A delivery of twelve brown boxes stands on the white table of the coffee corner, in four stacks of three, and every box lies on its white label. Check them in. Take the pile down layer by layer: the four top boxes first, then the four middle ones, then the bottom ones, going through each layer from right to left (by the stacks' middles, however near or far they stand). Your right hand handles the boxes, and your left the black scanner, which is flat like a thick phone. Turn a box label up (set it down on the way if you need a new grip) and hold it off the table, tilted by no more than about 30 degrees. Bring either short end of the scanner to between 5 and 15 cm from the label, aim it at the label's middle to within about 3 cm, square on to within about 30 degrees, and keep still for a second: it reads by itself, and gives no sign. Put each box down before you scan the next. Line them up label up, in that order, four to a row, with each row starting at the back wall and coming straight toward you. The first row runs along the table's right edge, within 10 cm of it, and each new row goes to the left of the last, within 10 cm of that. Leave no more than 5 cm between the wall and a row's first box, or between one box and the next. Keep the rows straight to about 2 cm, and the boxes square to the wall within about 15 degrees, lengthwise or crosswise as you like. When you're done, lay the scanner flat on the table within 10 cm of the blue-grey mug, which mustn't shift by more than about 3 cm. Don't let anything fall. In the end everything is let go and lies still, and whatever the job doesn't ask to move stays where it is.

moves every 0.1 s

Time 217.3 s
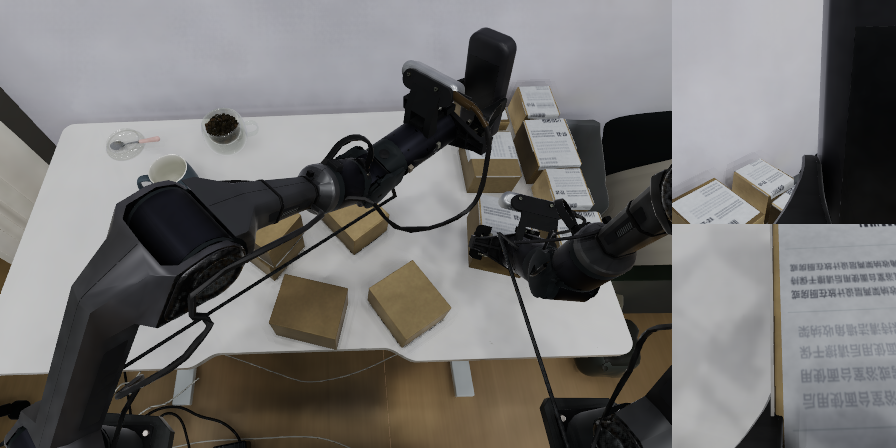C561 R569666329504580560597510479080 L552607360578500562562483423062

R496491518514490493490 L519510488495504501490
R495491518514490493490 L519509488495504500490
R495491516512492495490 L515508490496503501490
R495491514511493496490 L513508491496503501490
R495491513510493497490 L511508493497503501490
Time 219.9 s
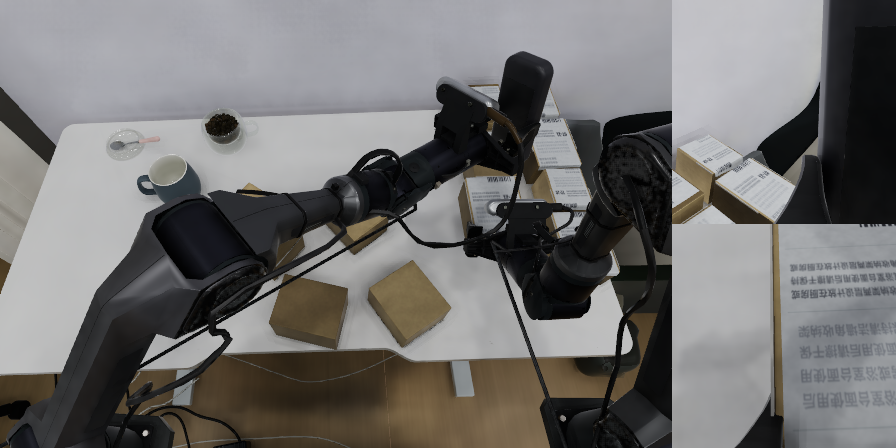C561 R567664337501563578600500500080 L563611352583506555555477420062

hold
hold
hold
hold
hold
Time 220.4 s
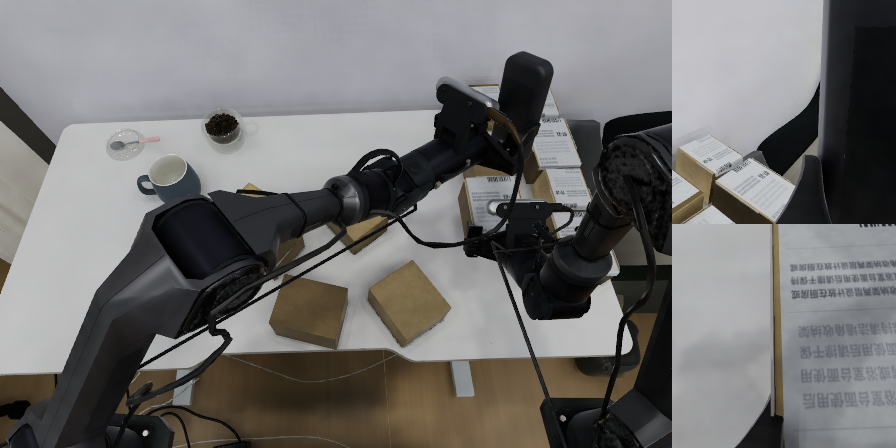C561 R567664337501563578600500500080 L563611352583506555555477420062

hold
hold
hold
hold
R510509506 L491499510501497500490
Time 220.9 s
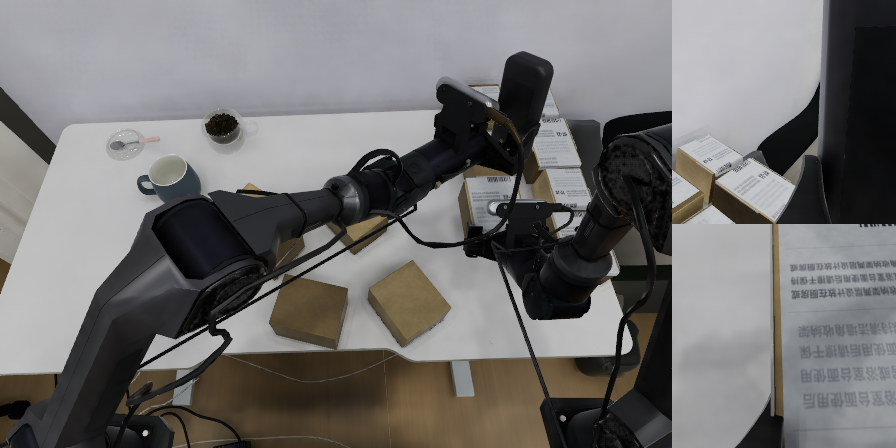C561 R567664337500563577600500500080 L563611352583506555555477420062

R519518512 L481498521502495500490
R527524517 L472498529503493500490
R528525520501499499490 L466497535503491500490
R526524521502498499490 L463496535503491499490
R524525520502497499490 L463493533504491499490
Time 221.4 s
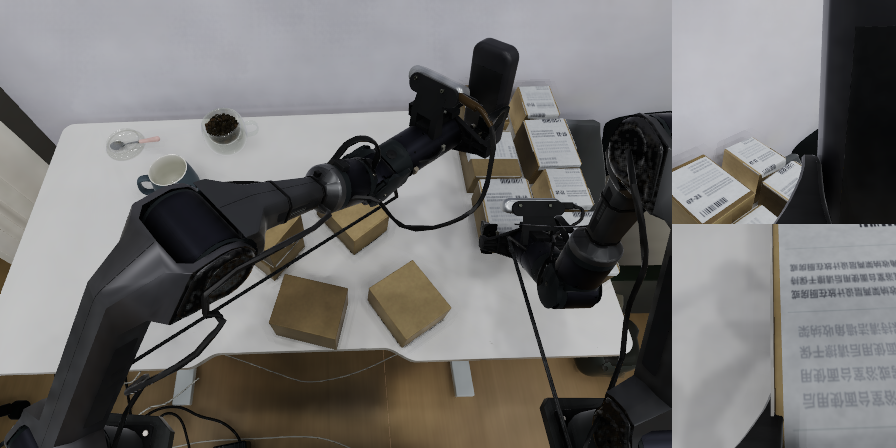C561 R577674343500564576600500499080 L553612363578505562562479424062

R515517514 L474491521503494499490
R507515510 L477491518503494499490
R502515508 L479492516503495499490
R502515508 L478493516503495499490
R502510506 L482493513503496499490
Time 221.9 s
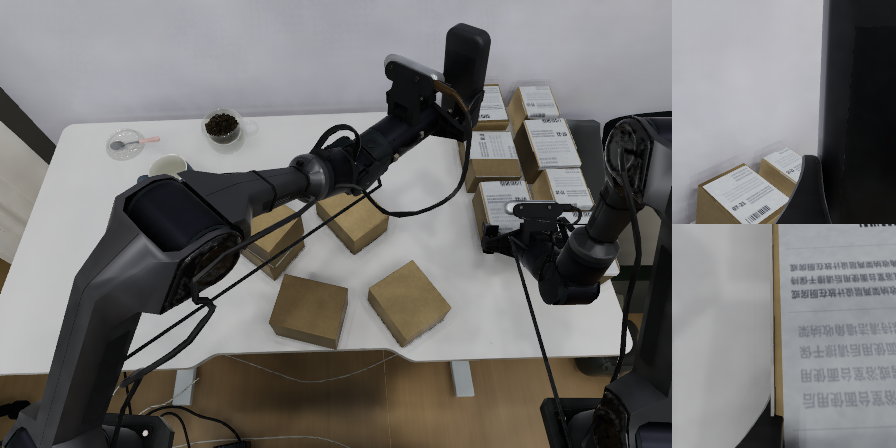C561 R580680346499564577600501501080 L545611369574504567566481427062

R502506505 L483494512503496500490
R502505504 L484493511502496499490
R502504504 L485493509502496499490
R501504504 L486493508502497499490
R501504504 L487494508502497499490
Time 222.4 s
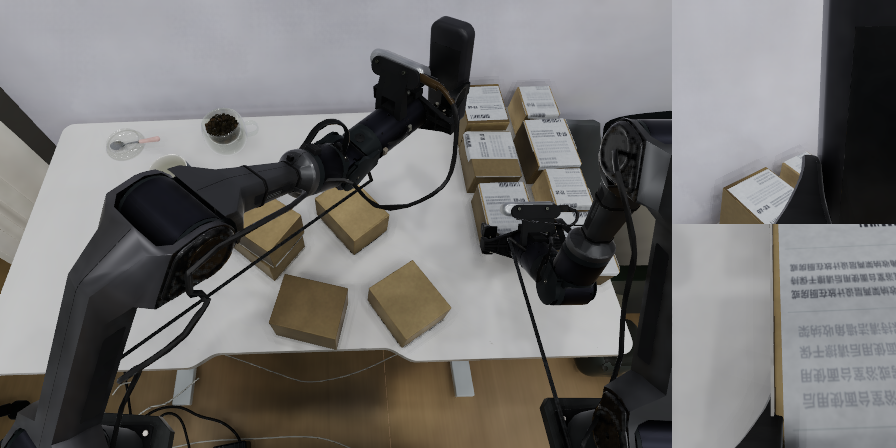C561 R580682346499564577600501501080 L541611372572503570569482430062

R501503504 L487494509502497500490
R501503503 L487494508502497500490
R501503503 L488494507502497500490
R501502503 L490495505502497499490
R501502503 L492495504
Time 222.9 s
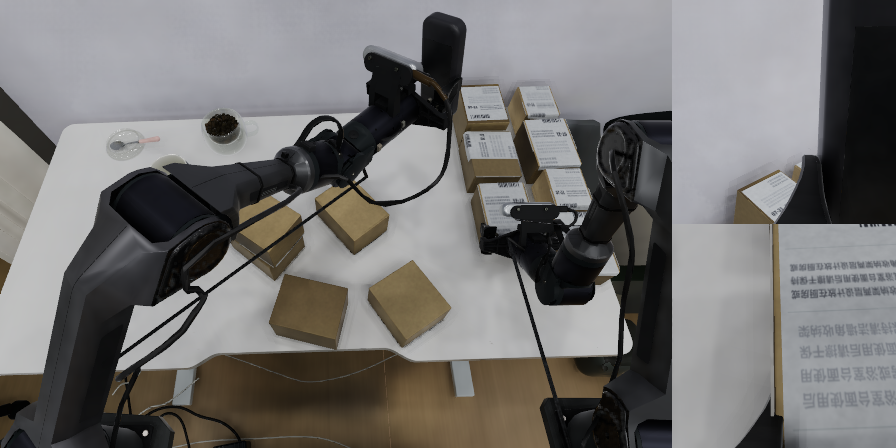C561 R580683347499564577600501501080 L538610374570502571570483431062

R501502503 L493495503
R501501503 L494496502
R501501502 L494496502
R501501501 L494496502
L495496502
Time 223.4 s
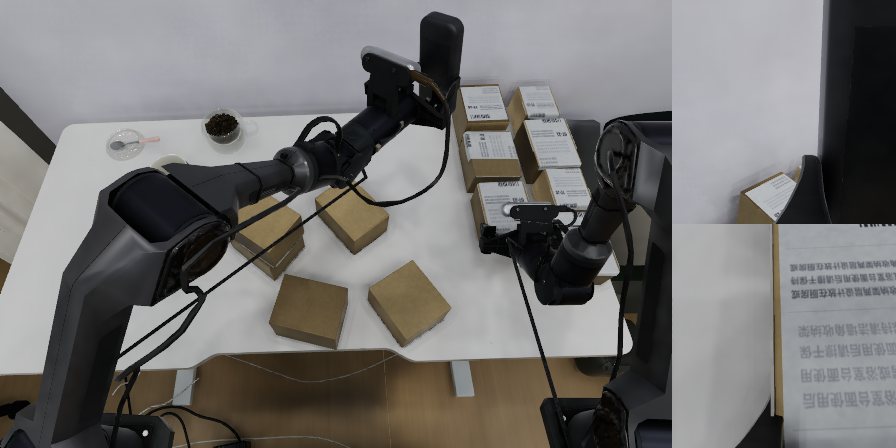C561 R580683347499563577600500501080 L538610374570502572571483431062

L497496502
L498497501
hold
hold
hold
